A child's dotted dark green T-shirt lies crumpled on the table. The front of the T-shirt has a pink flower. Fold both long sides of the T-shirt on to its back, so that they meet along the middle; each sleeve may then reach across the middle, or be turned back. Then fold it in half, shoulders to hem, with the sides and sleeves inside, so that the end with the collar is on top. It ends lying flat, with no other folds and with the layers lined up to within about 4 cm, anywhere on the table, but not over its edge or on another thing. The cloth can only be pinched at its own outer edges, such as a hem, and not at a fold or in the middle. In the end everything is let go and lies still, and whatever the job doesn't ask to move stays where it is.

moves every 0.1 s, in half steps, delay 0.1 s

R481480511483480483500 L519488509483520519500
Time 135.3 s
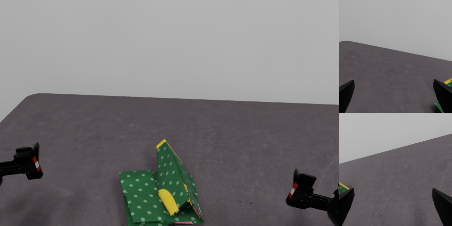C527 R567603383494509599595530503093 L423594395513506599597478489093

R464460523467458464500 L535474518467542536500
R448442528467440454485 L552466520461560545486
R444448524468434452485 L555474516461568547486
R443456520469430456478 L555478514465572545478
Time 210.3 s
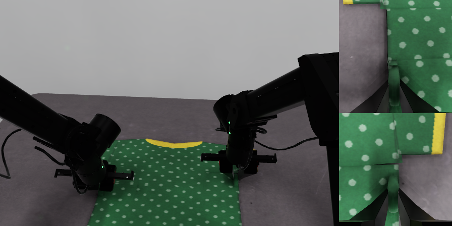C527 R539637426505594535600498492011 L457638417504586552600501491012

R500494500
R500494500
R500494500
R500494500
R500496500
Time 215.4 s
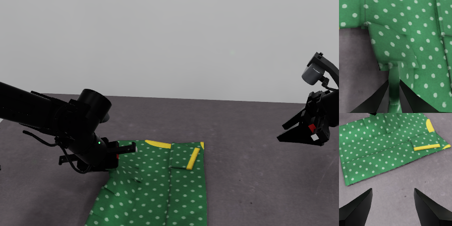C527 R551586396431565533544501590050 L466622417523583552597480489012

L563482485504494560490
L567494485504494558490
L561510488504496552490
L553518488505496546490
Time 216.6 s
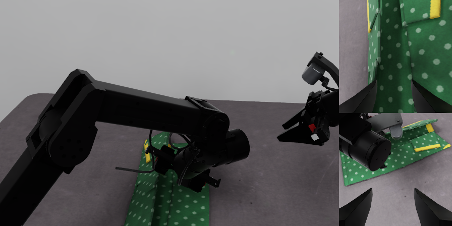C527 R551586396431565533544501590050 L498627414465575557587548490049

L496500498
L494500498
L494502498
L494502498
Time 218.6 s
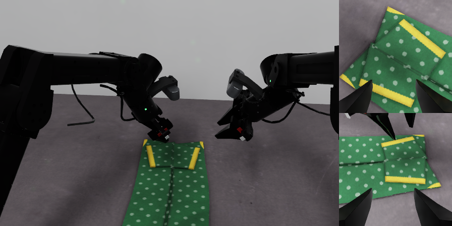C527 R525608437430566525520484597050 L492621452540586532544512411051

R438568611515482489500 L501534572515584455500
R441570604513482489500 L502538552515574457500
R454570580509486489500 L509520519510546471500
R464568561507488491500 L509502491503524486500
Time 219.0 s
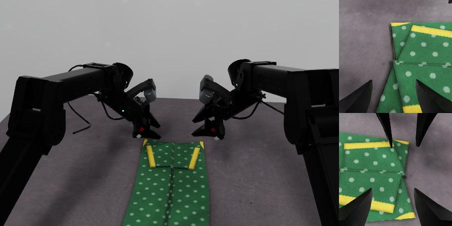C527 R511622461430567523505472596050 L489631467570570510502512401051

R482542533504494494500 L515482491503512490500
R497524508 L514486493501508492500
R502508502 L508494493500506494500
R502508502 L508494493500504494500
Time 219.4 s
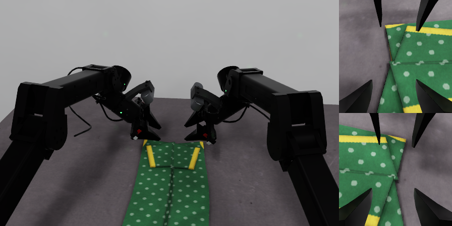C527 R509626464430568522502471596050 L490629467572569509499514401051

R502510502 L506494498500504494500
R502510502 L504494500
R500508502 L502494500
R500506502
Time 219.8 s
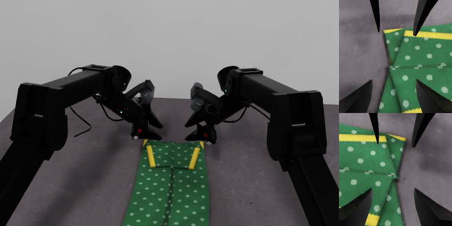C527 R509626464431569523502471596050 L491628466574567508497514401051

R498506500
R500504500
hold
hold
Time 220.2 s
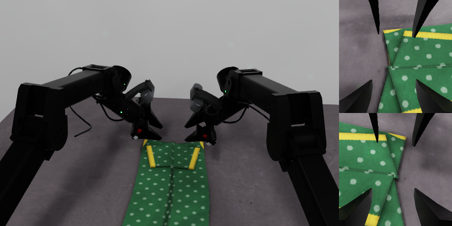C527 R509627465431569523502470596050 L491628466574567508497514401051

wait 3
R498516506 L501518508502500500500
R495530512 L503534516504500500500
R497536512 L503538518
R497530510 L501532516506500500500
R497514508 L501518510
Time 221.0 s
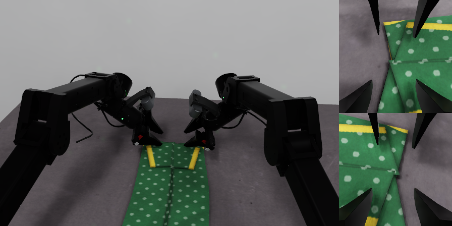C527 R509633466431569522502471596050 L491634468574567508497514401051

R498510504 L501512508
R498510502500500500466 L499510508504498504465
R498516500500500500466 L498512506502498504465
R500514500500500500463 L497514508502496506462
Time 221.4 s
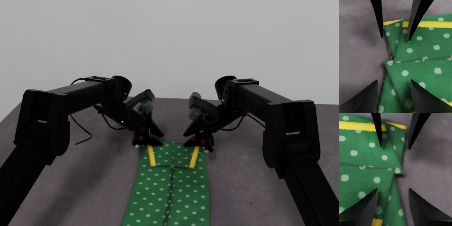C527 R508635467431569522502471596028 L492636469576565508497516401030

R502506504502502498480 L496510504502498504479
R502506502502502496487 L500510502500498504488
R502504502500502496488 L500508500500498504488
R502504502500502496488 L500508500500498504488
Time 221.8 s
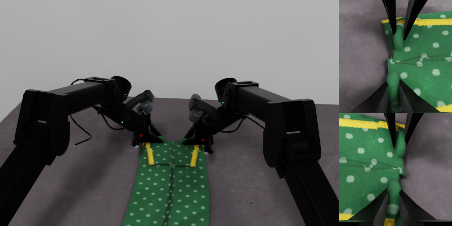C527 R508635467430568523502470595013 L492636469575565509497517401013

R502506500 L500508500
R502506498 L500508500
R502504498 L500506500
R502504498 L500506500
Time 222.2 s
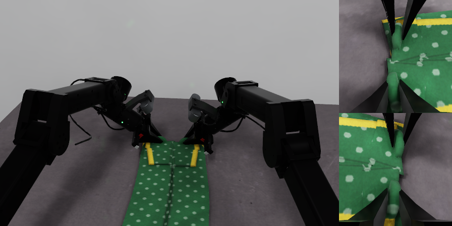C527 R508635467431568523502470595013 L492636469575565509497517401013

R502504498 L500506500
R502504498 L500504500
R502504498 L500504500
L500504498
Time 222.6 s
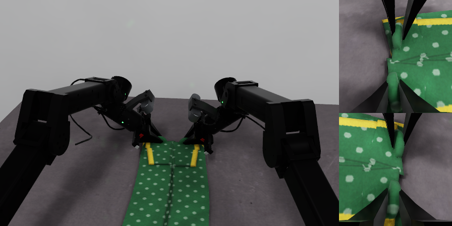C527 R508635467431568523502470595013 L492636470575566510498517402013

L500504498
L500504498
hold
hold
R499468492 L499468492502500500490
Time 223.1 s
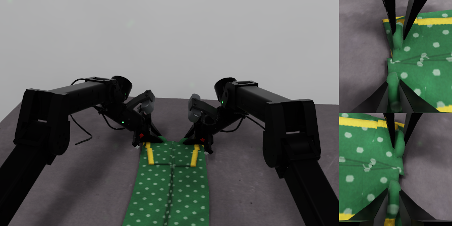C527 R508635467431569523502470595013 L492636470575566510498518402013

R499434484502500498490 L499434484504502502490
R498398468506500500490 L500400466508502499490
R491370463512500505490 L499372458514502495490
R486370449515500507490 L500364450517502491490
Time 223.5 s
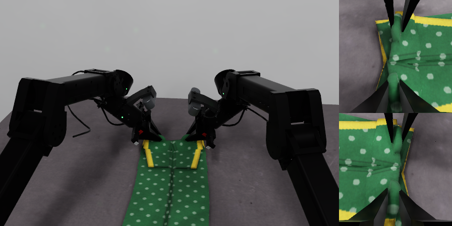C527 R509627461435573522502472596013 L491629464571570510497516401013

R485384437515500507490 L500376438517504491490
R485390433515500507490 L499386430515504491490
R485384435515498509490 L499384430515502491490
R487384433515498509490 L501384428517502491490
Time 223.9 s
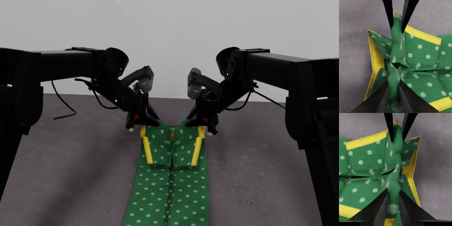C527 R508608448436572526502468595013 L490610450571569513495524403013

R489390427515500507490 L501386426517502491490
R486404415513500507490 L500400416515502491490
R485416407513498507490 L497414406515502491490
R485442401515498509490 L497440398515502491490
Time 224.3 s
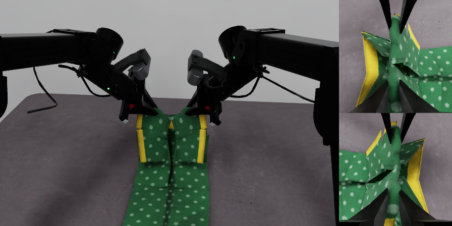C527 R508593431436571530503464593013 L490595434571568518495531405013

R485462397517498509490 L498460394515502491490
R485488401517498509490 L499486396515502491490
R485502405517498509490 L499502400517500489490
R486528421517498509490 L500528418517500489490
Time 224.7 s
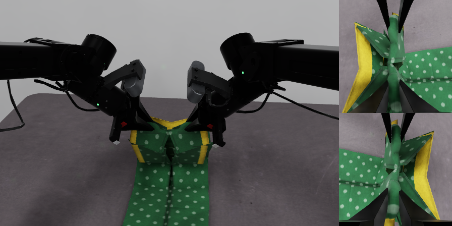C527 R507594407437570533502459591013 L488596409571567522493537407012

R485544435519498511490 L503544434519500489490
R484552443519500511490 L504552440519500489490
R482548443519500511490 L506548439519502487490
R482536443519498513490 L508536439519502487490
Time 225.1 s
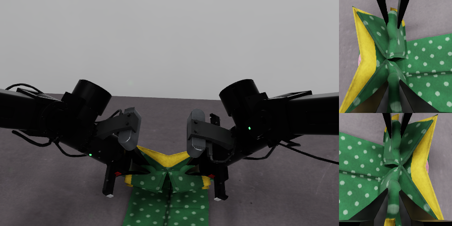C527 R506611391438570536501455589012 L487613393570566526493543410012

R482526443519498513490 L508526439519500487490
R480514451519498513490 L508516447517500485490
R481510457517498513490 L509512453515500485490
R483506465515500513490 L511506461513500485490
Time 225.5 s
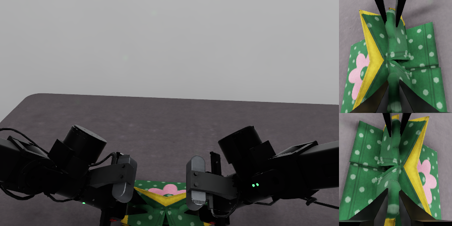C527 R506621380438568539500450586012 L486623382571564530492550414012

R482504469513500513490 L512502465511500485490
R482498475511500513490 L512498473509500487490
R482494479511498513490 L510496475509500487490
R482482477509498513539 L510486475507500487540
